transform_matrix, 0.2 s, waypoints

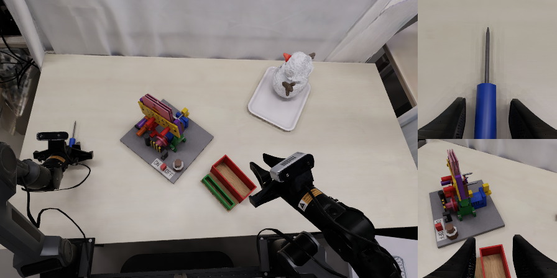R 187 -183 309, 72 44 -54, 53 -85 1, 31. L 340 363 17, 71 9 -70, 4 -100 -8, 37. Camera -3 0 859, 41 -11 -91, -2 -99 11
right matrix: 0.453 0.529 0.718 0.187 0.293 -0.848 0.441 -0.183 0.842 0.011 -0.539 0.309; gripper: 0.031
left matrix: 0.701 0.045 0.712 0.340 -0.025 -0.996 0.087 0.363 0.713 -0.079 -0.697 0.017; gripper: 0.037

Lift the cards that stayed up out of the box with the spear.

right matrix: 0.453 0.529 0.717 0.187 0.293 -0.848 0.441 -0.183 0.842 0.010 -0.539 0.309; gripper: 0.032
left matrix: 0.699 0.045 0.713 0.340 -0.025 -0.996 0.088 0.363 0.714 -0.079 -0.695 0.017; gripper: 0.000
